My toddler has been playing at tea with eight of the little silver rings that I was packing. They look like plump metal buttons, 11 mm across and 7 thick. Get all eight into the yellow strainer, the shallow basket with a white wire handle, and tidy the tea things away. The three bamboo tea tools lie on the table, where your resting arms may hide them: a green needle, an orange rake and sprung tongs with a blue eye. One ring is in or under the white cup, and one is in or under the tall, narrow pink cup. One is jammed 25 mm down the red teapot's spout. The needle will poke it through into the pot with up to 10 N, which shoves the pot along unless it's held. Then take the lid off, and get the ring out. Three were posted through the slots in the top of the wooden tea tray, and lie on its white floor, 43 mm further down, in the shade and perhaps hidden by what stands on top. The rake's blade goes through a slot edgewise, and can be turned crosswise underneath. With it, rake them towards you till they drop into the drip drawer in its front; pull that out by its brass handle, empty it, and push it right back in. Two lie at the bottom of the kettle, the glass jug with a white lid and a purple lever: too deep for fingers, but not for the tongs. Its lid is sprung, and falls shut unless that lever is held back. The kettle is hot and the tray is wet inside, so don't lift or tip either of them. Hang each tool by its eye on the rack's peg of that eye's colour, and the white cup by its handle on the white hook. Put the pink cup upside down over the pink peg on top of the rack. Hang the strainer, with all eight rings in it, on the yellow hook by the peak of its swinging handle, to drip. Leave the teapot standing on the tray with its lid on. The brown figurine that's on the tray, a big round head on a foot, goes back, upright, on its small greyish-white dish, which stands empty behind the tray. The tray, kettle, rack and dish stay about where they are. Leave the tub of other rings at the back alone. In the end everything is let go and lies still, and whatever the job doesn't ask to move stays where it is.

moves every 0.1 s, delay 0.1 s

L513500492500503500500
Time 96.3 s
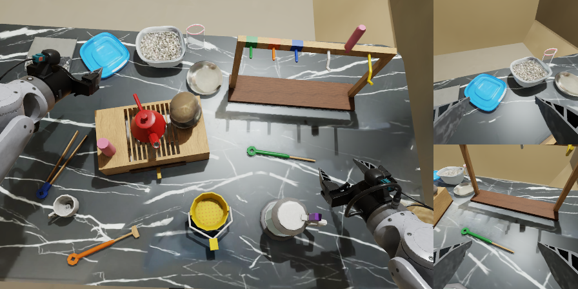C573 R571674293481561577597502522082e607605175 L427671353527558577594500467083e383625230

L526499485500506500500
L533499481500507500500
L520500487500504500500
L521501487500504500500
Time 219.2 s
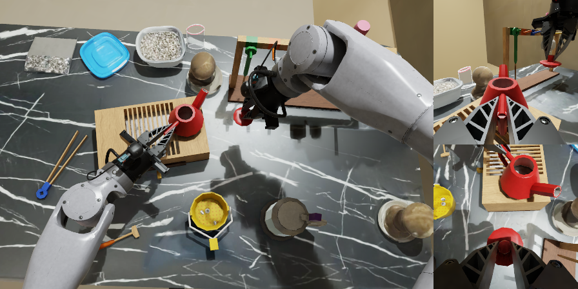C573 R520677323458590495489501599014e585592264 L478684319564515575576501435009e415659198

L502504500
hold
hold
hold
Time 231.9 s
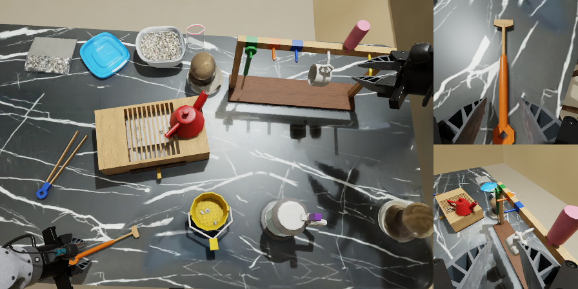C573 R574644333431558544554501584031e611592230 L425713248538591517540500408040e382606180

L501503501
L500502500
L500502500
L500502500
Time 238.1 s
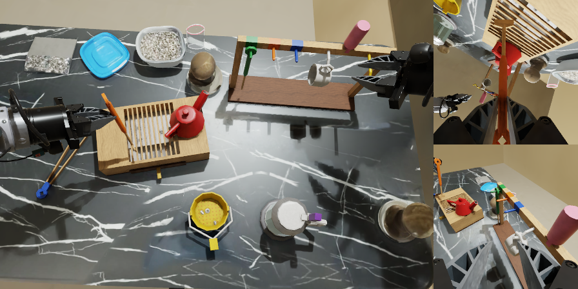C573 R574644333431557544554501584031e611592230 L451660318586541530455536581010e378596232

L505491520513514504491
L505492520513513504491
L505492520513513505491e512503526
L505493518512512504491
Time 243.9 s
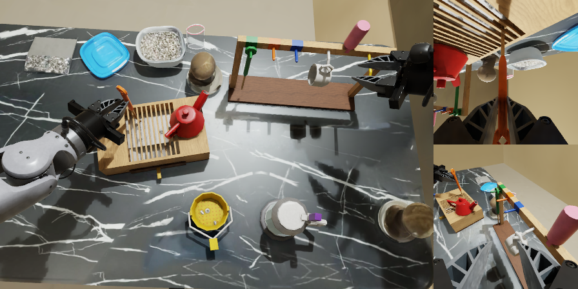C573 R574644333431557544554501584031e611592230 L452673332550542576417500555010e379600236

L503502496499482499491
L503502496499482500492
L503502496499482500492
L504503497499483500492
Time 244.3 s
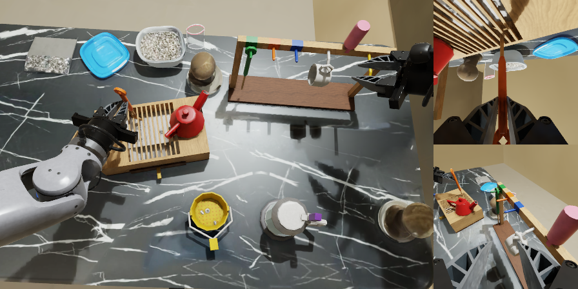C573 R574644333431557544554501584031e611592230 L452673332527542587404500529010e381602241

L504503497499483500492
L504505498499483500492
L504507498500482500492e520520526
L503507498500482500492e523522526
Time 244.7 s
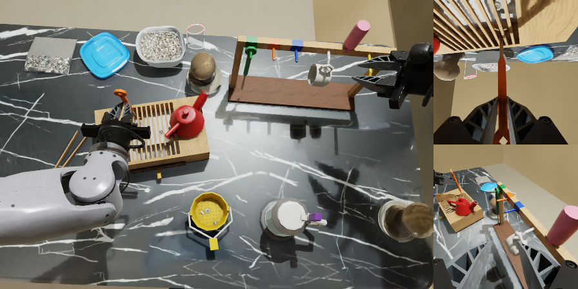C573 R574644333431557544554501584031e611592230 L452673332505542591400500506010e387606250

L503508498499482499492
L503505500499490499492
L503502500
hold
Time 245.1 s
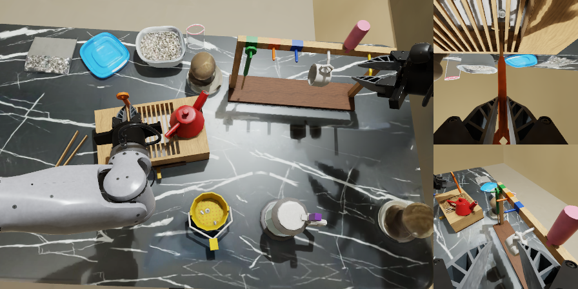C573 R574644333431557544554501584031e611592230 L452676331485543589402501483010e395613259

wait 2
L501500501
L500501501
L500502501
L501502500
L501502500
L501503500
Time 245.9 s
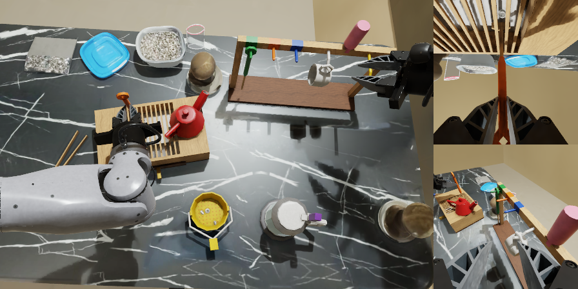C573 R574644333431557544554501584031e611592230 L452676331484543589402501482010e396613259

L501503501
L501503501
L500500500
L500500500
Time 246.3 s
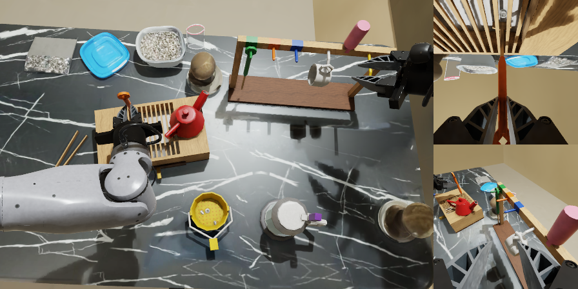C573 R574644333431557544554501584031e611592230 L452677332484542589402501482010e396614259

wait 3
L502500493
L503499486
L504500481
L503501481
L504501481
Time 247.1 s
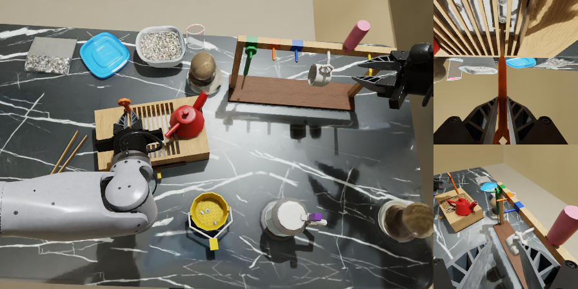C573 R574644333431557544554501584031e611592230 L453676327484542589402501483010e396614258

L504501481
L503501488
L502501490e498509493
L502500489e497511492
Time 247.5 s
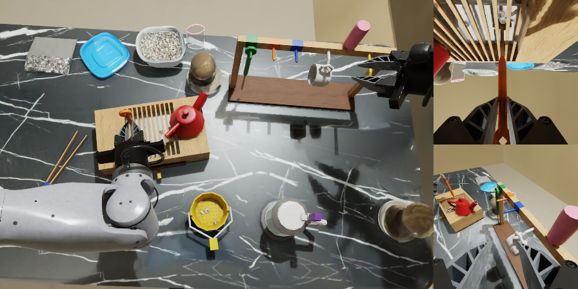C573 R574644333431557544554501584031e611592230 L454676321485543589402501483010e395615258

L501502487
L501501493
L501500495
L501500493
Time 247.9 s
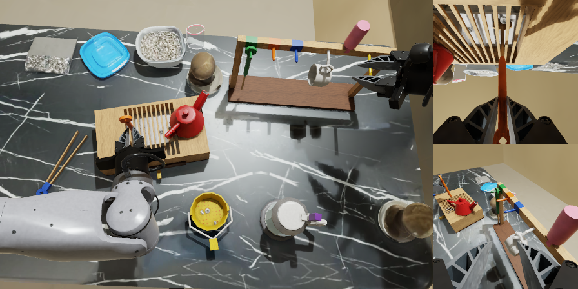C573 R574644333431557544554501584031e611592230 L454676317485542589402501483010e394618255

L502501491e496517486
L502501492e495522480
L500503491
L500501494
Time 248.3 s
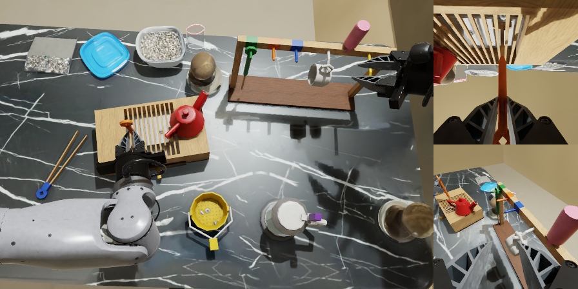C573 R574644333431557544554501584031e611592230 L455676314485542589401500483010e393623251

L500500498e499506495
Le500506495
hold
hold
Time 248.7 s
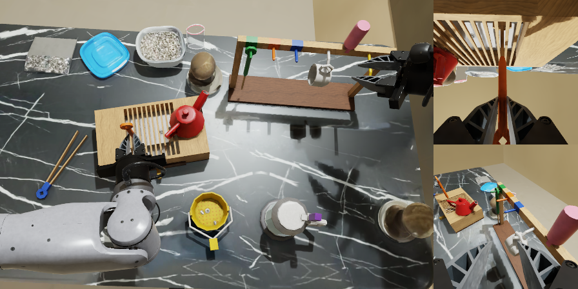C573 R574644333431557544554501584031e611592230 L455677313485543589402501483010e392624249

hold
hold
L500494502501508501492
L500489504501516501492
L497490503501513501491
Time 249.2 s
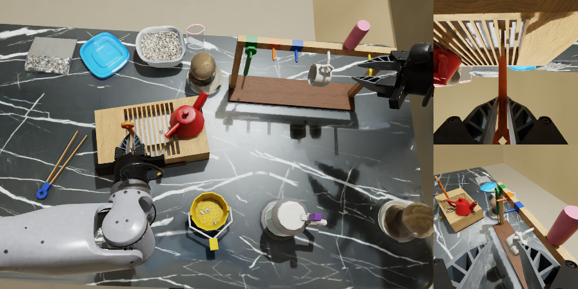C573 R574644333431557544554501584031e611592230 L456676314492542590400500491010e390622246

L496493502501508500492
L499498501500511500492
L498499502500516501492
L498498502500518500492
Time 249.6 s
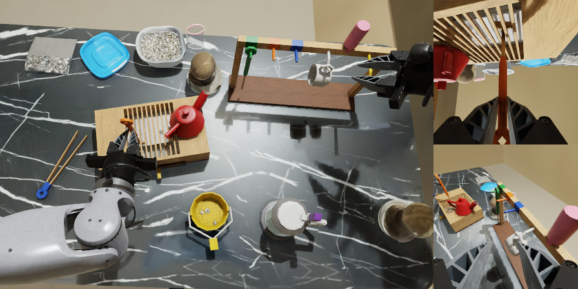C573 R574644333431557544554501584031e611592230 L456674315509542590401500510010e383614239

L497498503500518500492
L497498503500518500492
L497497503501517501492
L497497504501517501492
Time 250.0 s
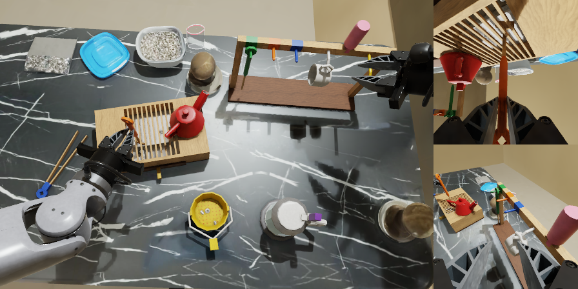C573 R574644333431557544554501584031e611592230 L456674315534542584407500537010e377606228

L497498504501517500492
L497497505501517500492
L497497505501518500492
L497497505501518500492
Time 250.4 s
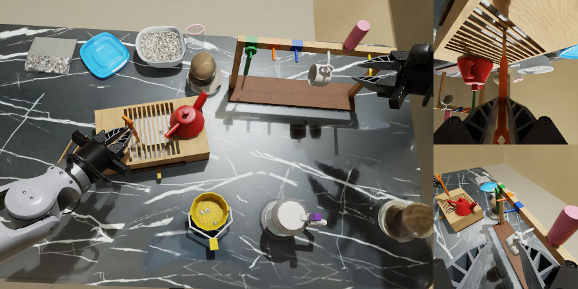C573 R574644333431557544554501584031e611592230 L456674315555542572421500561010e376602224

L497497506501517500492
L498497506501517501492
L498497506501518501492
L498497507501518500492
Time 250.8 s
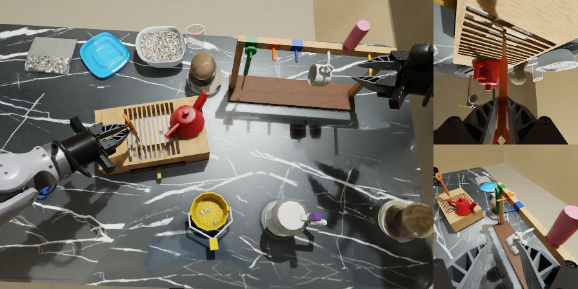C573 R574644333431557544554501584031e611592230 L456673316573543554440501580010e376602225

L498498507501517500492
L498498506501517500492
L499498506501518500492
L499498507501518501492
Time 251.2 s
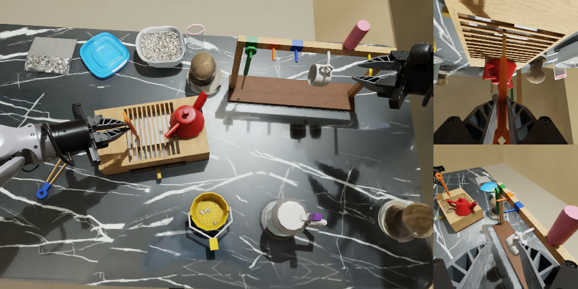C573 R574644333431557544554501584031e611592230 L456673316585542532464501593010e378604233

L499498507501518500492
L500498507502510500492e508510516
L500500506e503506503
L501493500
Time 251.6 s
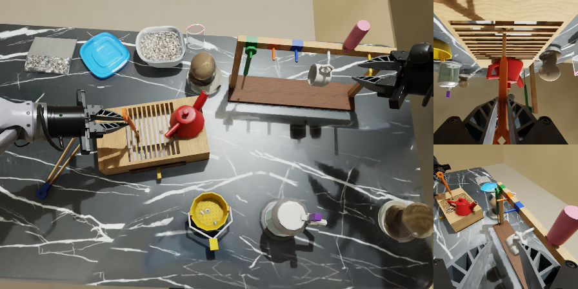C573 R574644333431557544554501584031e611592230 L455672318589543516483499599010e382607241

L501485500
L501479501
L501479501
L501477501
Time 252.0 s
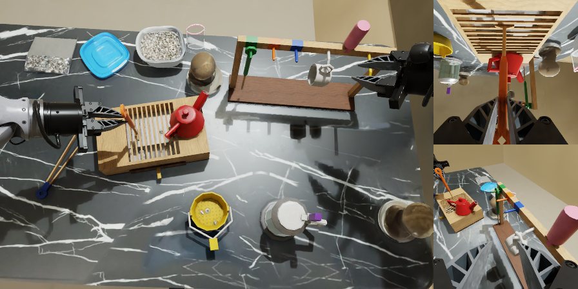C573 R574644333431557544554501584031e611592230 L455667318589543516483500599010e381606239

L502474501
L504480502
L506487503
L516491511
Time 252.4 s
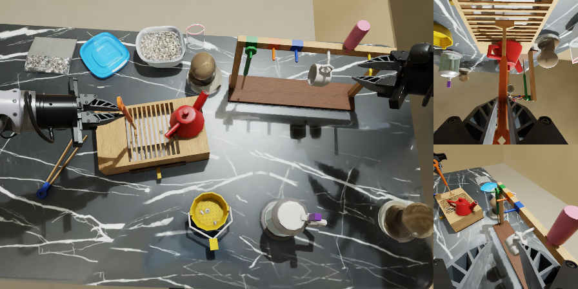C573 R574644333431557544554501584031e611592230 L456660318589543516483499598010e380604237

L526490518
L528490518
L523493516
L518495514
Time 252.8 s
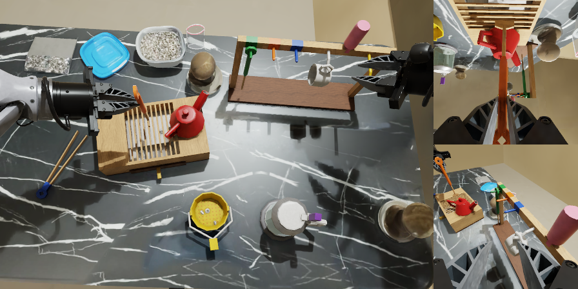C573 R574644333431557544554501584031e611592230 L465657323589543516483500599010e382604243

L512497508
L506499505
L503502503
L502507502
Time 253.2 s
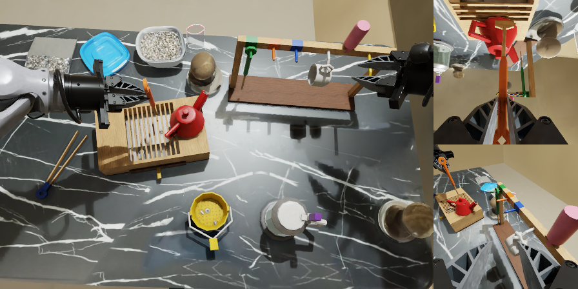C573 R574644333431557544554501584031e611592230 L469656326589543516483499599010e384605246

L501510501
L501511501
L501509501
L501508501
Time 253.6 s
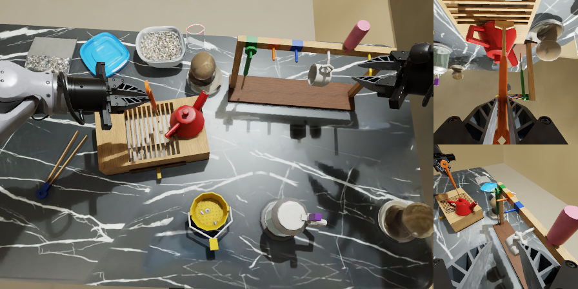C573 R574644333431557544554501584031e611592230 L469659326589542516483499599010e385606247

L501508500
L501508500
L501506500
L501503501
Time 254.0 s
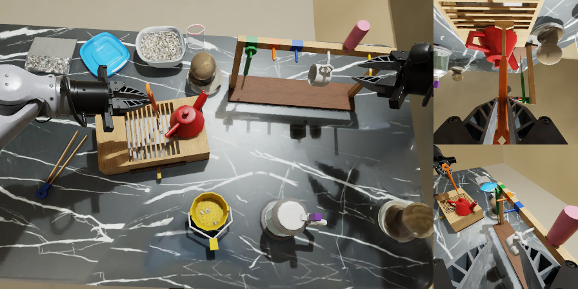C573 R574644333431557544554501584031e611592230 L469662326589542516483499599010e385607247

hold
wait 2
L500504501499501500492
L500507501
L500506500499501501492
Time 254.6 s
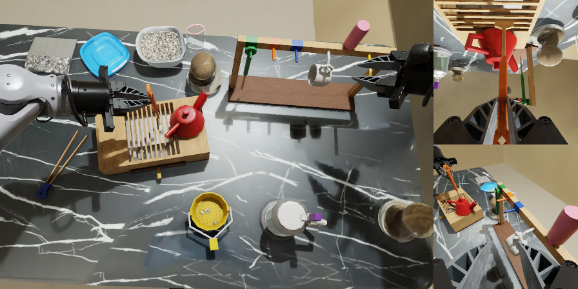C573 R574644333431557544554501584031e611592230 L469663327589543515484500599010e386607248

L501506499
L500506500499501500492
L500507500
L500507500
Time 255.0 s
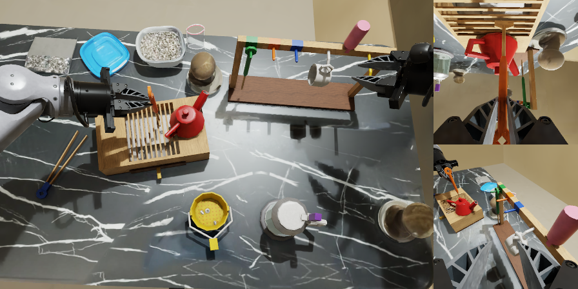C573 R574644333431557544554501584031e611592230 L469665327589543514485501599010e387608249

L501507499
L501507500
L500507500
L500507500
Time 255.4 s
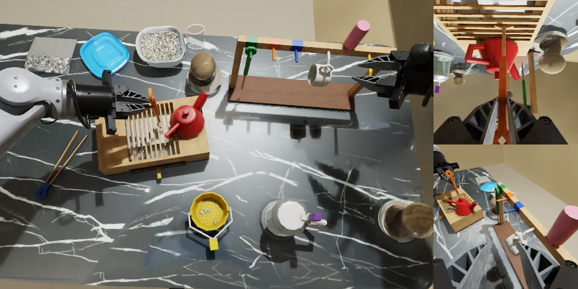C573 R574644333431557544554501584031e611592230 L469668327589543513485501599010e388609250

L500507500
L501506500
L500506500
L500507500
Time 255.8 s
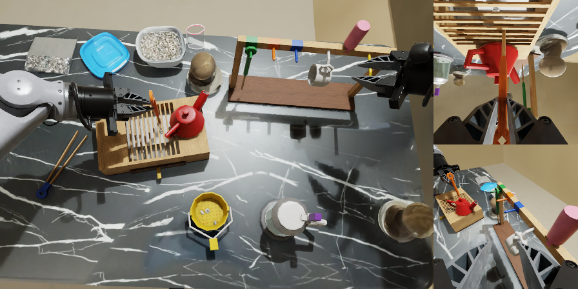C573 R574644333431557544554501584031e611592230 L469671327589543513485501599010e388610251

L500507500
L501504500
hold
hold
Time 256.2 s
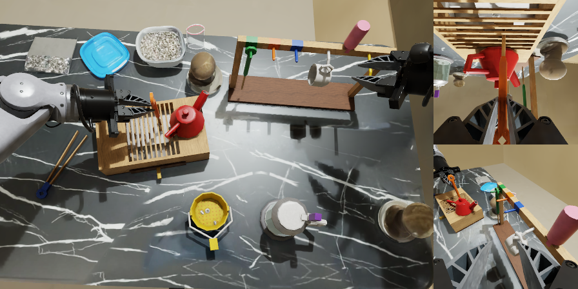C573 R574644333431557544554501584031e611592230 L469673327589543513485501599010e388611251

hold
L500500501500492500492
L500500501500484500492
L500500495500482500492
L500500495500482500492
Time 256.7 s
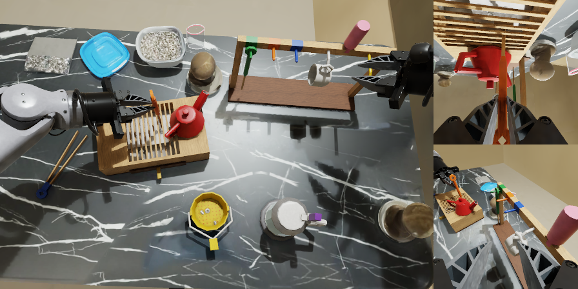C573 R574644333431557544554501584031e611592230 L469673329586544528469500595010e385610247

L501500495499482499492
L502500495499482499492
L502501494499482500492
L502501494499482500492
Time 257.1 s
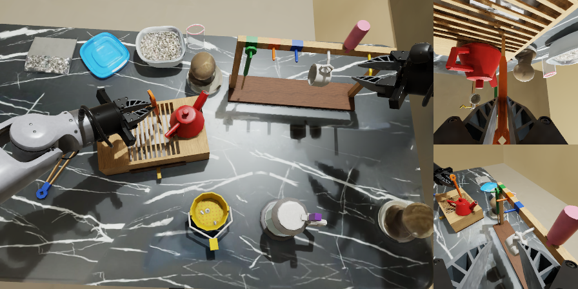C573 R574644333431557544554501584031e611592230 L469673329576543548446500584010e381608239

L502501495499482499492
L502501495499482499492
L502501495499482500492
L502501495499482500492
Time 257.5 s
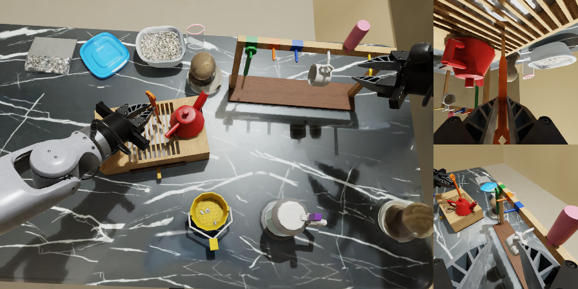C573 R574644333431557544554501584031e611592230 L468673329557543570422500563010e380609237

L503502496499482499491
L503502496499482499491
L504502496499482500491
L504502496500482500491
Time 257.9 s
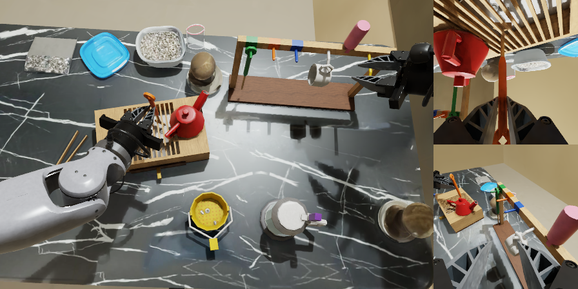C573 R574644333431557544554501584031e611592230 L468673329538543582409501541010e382613239

L504502497500483499491
L504503497499484499491
L503504498499483499491
L503506498499482500491
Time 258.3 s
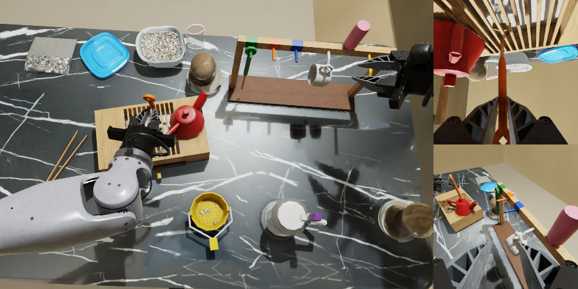C573 R574644333431557544554501584031e611592230 L467673328511542590401501512010e390622248

L503507499499482500491
L503507499499481499491
L503505499500489499491e520520506
L503503500e506510498
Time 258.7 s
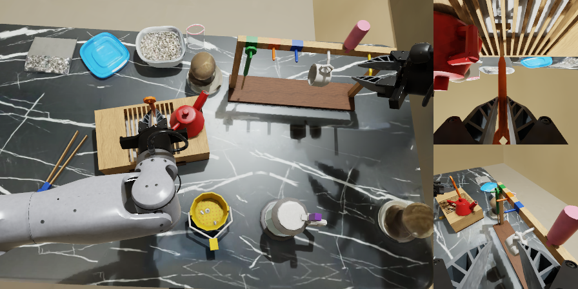C573 R574644333431557544554501584031e611592230 L468675328488543590401501486010e401630255

hold
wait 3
L500501500
L500502500
L500503500
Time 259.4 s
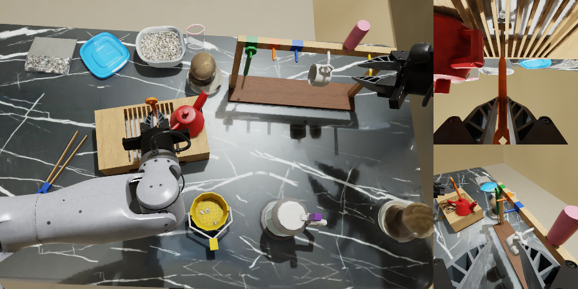C573 R574644333431557544554501584031e611592230 L468676328487543589401501485010e403633254

L500503500
L500503500e501508494
L501503500e501509493
L500504499
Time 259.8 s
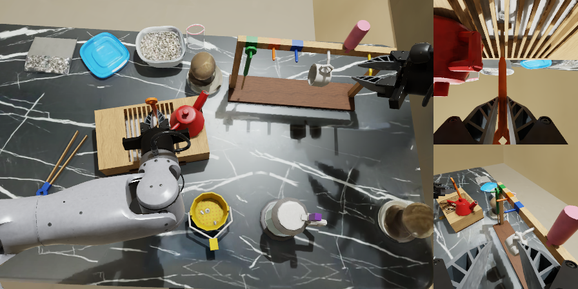C573 R574644333431557544554501584031e611592230 L468677328487542590401501485010e403634253

L500500500
hold
hold
hold
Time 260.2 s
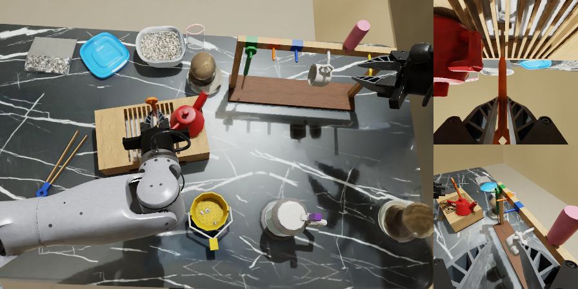C573 R574644333431557544554501584031e611592230 L468677328487543590401501485010e403635252

hold
L501500493
L502499487
L503499484
L503500484
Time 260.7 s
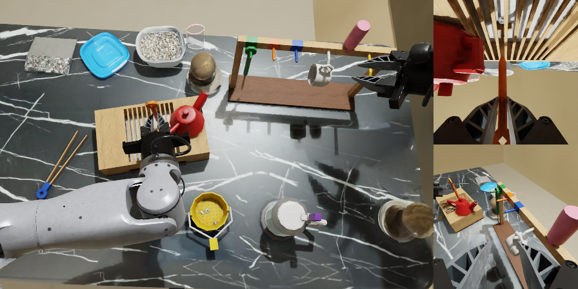C573 R574644333431557544554501584031e611592230 L468676325487543589401501485010e402635252

L502500490e501510490
L502500491e501512488
L502501489
L503501489
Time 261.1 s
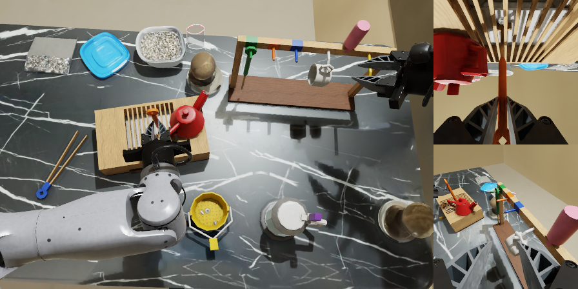C573 R574644333431557544554501584031e611592230 L469676321487543590401501485010e402638248

L502500494
L502500495e502509490
L502500493e502511487
L502502491
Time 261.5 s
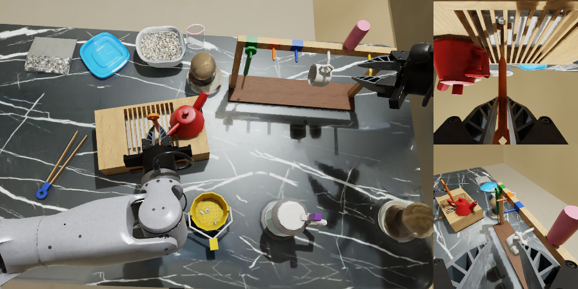C573 R574644333431557544554501584031e611592230 L469676319487542590401501486010e402640246

L502500492
L501499495
L501500497e502508491
Le502508491
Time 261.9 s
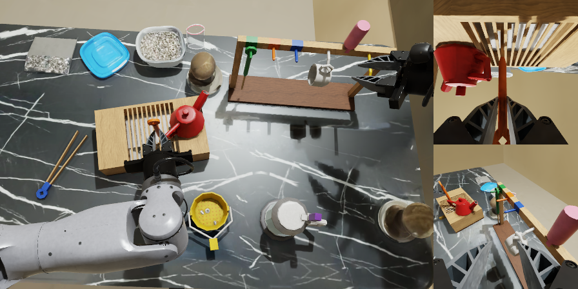C573 R574644333431557544554501584031e611592230 L470676316487543589401501486010e402642244

hold
hold
hold
hold
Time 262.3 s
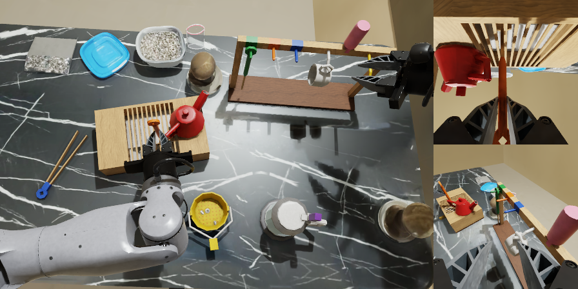C573 R574644333431557544554501584031e611592230 L470677315487543589401501485010e402643242

L500494502500508500491
L500489505500516500491
L497489505501513501492
L497492504501508501492
L499497502500512500492
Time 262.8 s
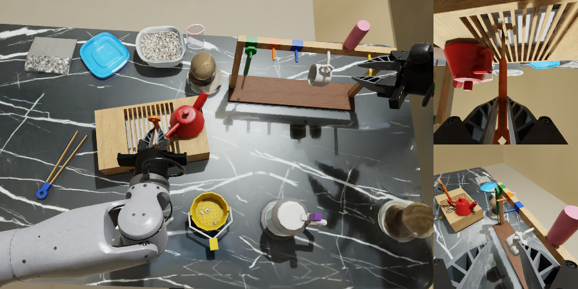C573 R574644333431557544554501584031e611592230 L470674316502543590400501502010e394636239

L498498503500517500492e475474483
L497498503500518500491e476471482
L496498502500517500492
L497498503501518501492
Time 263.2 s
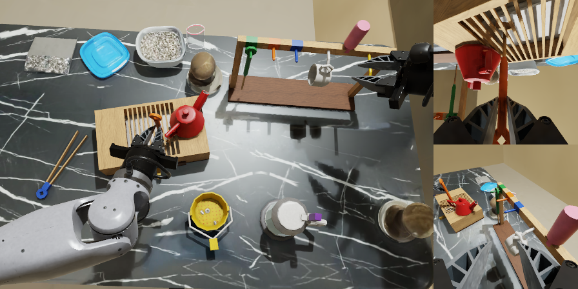C573 R574644333431557544554501584031e611592230 L471674317524544587404502526010e385626234

L497498504501518501492
L496498504501517501491
L495498505501517500491
L495497505501518500491
